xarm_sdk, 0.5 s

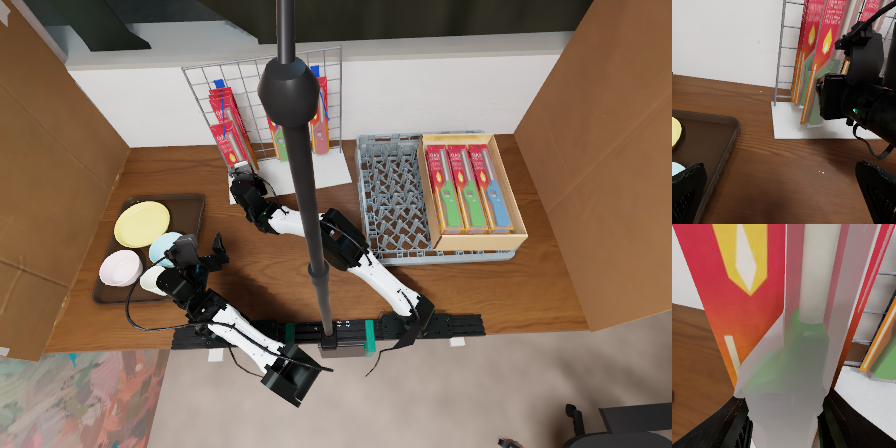R 477 260 158, 93 31 -18, 33 -95 3, 36. L 223 337 200, 99 6 -13, 7 -99 12, 91. Camera -186 -19 976, 49 -1 -87, -4 -100 -1
right.set_servo_cartesian([477.3, 260.1, 157.8, 170.3, -79.3, 28.6])
right.set_gripper_position(337)
left.set_servo_cartesian([222.6, 337.1, 200.0, 137.9, -79.7, 45.8])
left.set_gripper_position(850)

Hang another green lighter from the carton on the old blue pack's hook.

right.set_servo_cartesian([511.7, 267.7, 157.4, 169.4, -79.7, 30.3])
right.set_gripper_position(0)
left.set_servo_cartesian([222.6, 336.8, 199.7, 138.0, -79.6, 45.6])
